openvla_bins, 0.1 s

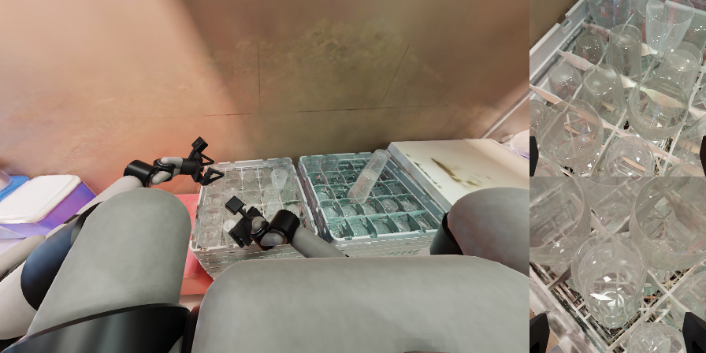R -90 175 591, -56 22 79, 57 -59 57, 74. L -190 -31 652, 69 2 72, 58 58 -57, 89. Base. Camera 1410, 0 -70 -71

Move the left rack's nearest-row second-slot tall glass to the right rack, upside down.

126 128 129 127 128 128 210 128 128 128 128 128 128 255 128 128 128
